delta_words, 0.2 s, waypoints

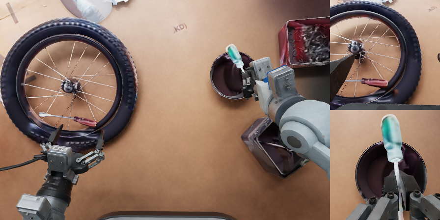R 228 688 170, -11 83 54, 93 -11 36, 7. L -208 616 11, 11 58 81, 99 2 -15, 101. Camera 847, 0 100 9, 100 0 0

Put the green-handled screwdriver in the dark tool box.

R right 9 up 33 near 10 tipaway 9 ccw 8 tipleft 5 close 7
